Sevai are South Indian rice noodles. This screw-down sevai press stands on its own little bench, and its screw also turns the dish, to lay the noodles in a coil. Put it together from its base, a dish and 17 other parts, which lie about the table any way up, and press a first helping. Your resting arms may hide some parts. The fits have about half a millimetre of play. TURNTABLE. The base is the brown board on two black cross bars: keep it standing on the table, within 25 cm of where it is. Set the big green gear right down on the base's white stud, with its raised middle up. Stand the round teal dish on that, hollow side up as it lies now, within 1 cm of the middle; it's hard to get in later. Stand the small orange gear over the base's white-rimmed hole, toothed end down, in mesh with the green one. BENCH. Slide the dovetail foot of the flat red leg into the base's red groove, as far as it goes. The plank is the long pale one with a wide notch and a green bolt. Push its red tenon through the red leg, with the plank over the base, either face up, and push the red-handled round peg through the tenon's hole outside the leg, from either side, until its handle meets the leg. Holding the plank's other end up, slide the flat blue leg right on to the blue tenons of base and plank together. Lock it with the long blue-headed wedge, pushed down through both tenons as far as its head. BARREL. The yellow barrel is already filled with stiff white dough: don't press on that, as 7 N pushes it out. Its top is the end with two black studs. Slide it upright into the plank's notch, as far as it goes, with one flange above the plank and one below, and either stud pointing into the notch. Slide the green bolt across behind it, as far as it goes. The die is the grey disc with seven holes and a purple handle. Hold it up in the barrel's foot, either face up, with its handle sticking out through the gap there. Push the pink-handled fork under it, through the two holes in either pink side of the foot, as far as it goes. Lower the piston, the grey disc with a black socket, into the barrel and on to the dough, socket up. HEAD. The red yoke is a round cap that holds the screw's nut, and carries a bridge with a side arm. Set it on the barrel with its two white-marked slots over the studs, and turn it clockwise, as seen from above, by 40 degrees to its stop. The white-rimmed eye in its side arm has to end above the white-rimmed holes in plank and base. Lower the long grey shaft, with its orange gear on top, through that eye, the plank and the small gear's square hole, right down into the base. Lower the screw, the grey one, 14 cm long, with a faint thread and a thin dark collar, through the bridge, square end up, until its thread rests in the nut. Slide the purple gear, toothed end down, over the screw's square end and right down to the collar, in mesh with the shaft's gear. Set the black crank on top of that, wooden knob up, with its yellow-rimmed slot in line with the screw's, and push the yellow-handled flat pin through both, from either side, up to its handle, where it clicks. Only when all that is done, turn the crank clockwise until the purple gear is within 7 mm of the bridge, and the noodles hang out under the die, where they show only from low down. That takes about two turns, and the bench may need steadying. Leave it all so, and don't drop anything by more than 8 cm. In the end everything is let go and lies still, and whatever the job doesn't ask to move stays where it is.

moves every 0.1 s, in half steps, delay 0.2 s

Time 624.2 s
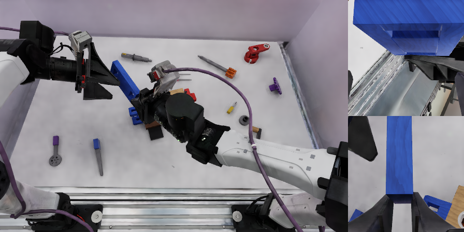C563 R476619327429513569570526567016 L464615331589541518543411490088

R490506486500492498490
R493500487
R494498493 L501502504
L499502504
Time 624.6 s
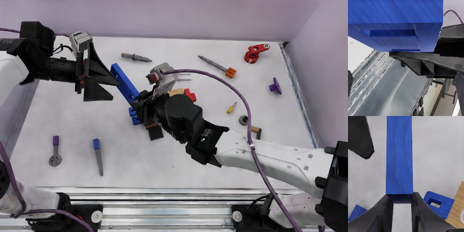C563 R475621326428514568569526568016 L464614330591539516541409492088

hold
L499502504
hold
hold
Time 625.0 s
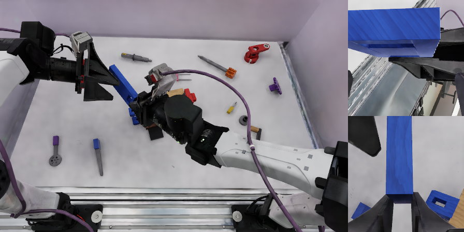C563 R474621325427514566568526569016 L464614330591539516541409492088

hold
hold
hold
hold
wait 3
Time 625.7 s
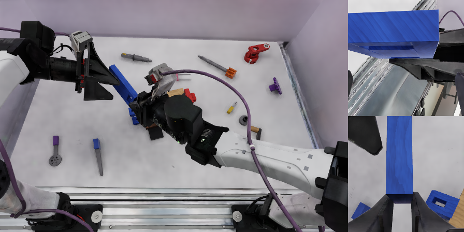C563 R474621325427514566568526569016 L464614330591539516541409491088

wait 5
L501500504500494498500
L502500510501490494500
L504504507498486490500
L506504499496486491500
L511496493498488490500
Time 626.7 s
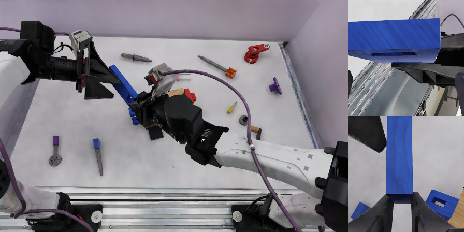C563 R474621325427515566568526569016 L464615332591538518540409491088

L516490496500490492500
L522494499501492494500
L527496500501496496500
L529498499
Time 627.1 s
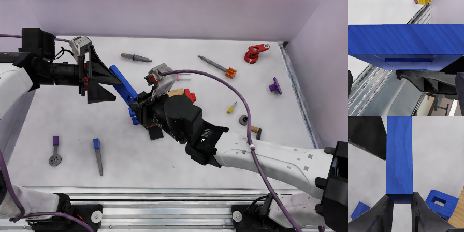C563 R474621325427515566568526569016 L465617332590536523538408496088

L526500496
L521502493500498500500
L520506489
L519504487498500500500
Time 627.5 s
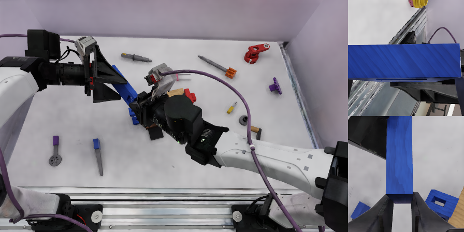C563 R474621325427515566568525569016 L469618333591534523536407495088

L518500487
L512498489
L506498490
L504498491498498500460
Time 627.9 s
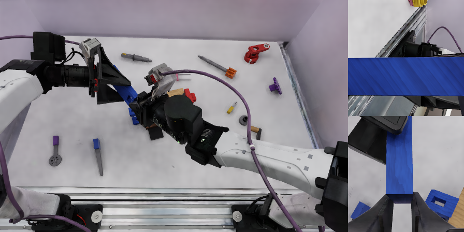C563 R474621325427515566568526569016 L471619333591534522536407496088

L504498491498498500460
L504500491498498500460
L502502491499498502460
R500496500 L502500493499498502460
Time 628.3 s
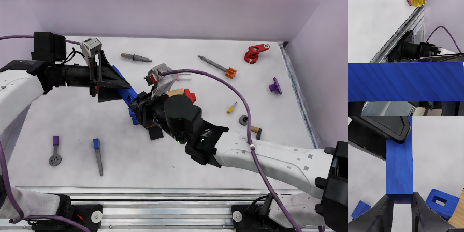C563 R474621325426515566567525569016 L471619333592534522535407496060

R500496500 L502500493499498502460
R500496502 L502502493
R502496501 L503502495
R502496501 L503502495
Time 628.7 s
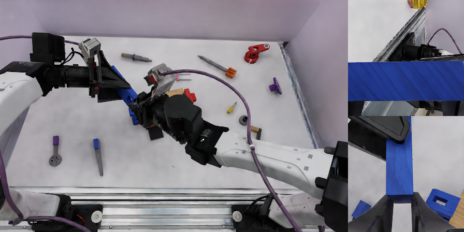C563 R474621325426515566567526570016 L471618332591534524536407495060

R502496501 L503502495
R503496503 L503502495
R502498501 L503502495
R502498501 L503502497
R502498501 L503502497
R502498501 L503502497
R502498501 L503502497
R502498501 L503502497
L501502498
L501502498
L501502498
R500500500 L501502498
R500500500500500500515 L501502498
R500500500500500500515
R500498500500500500514
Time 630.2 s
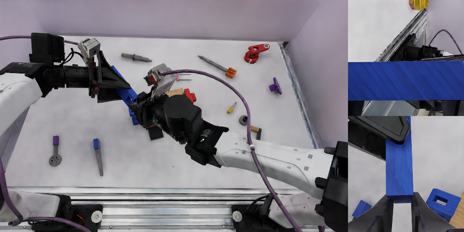C563 R474621325426515566567526569016 L471618332591535524537407495060

R499506496 L492496510
R499512494497496495500 L484494520510496498490
R499512494497496495500 L486494520510496498490
R499512494497496495500 L488494519510496498490
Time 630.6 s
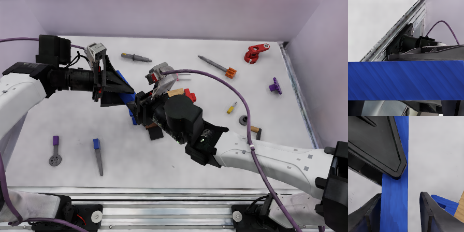C563 R474619326427513568568526568030 L474619329591536519537407500060

R507510486497496495500 L492494516510498498490
R514510480497496495500 L498496509506500499490
R522506474497496497500 L501498504
R527508469
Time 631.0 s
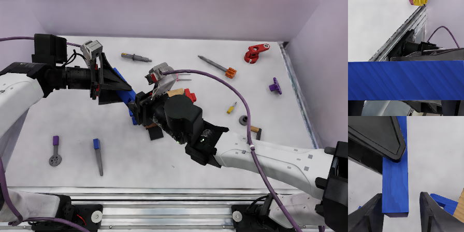C563 R474619326427513568568526568030 L472619331591536522537407497060

R527518467497496495500
R520526472494496493500 L501496498
R515532476494496491500 L501496498
R515534478494496491500 L501496498
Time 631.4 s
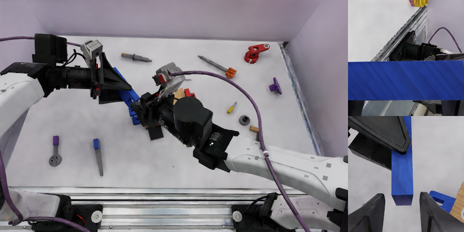C563 R478616323427511568568526569030 L472619331591535522537407497060

R515534476494498491500 L501496498
R516532473494498491500 L501496498
R516528473496498493500 L500496498
R514528480496498493500
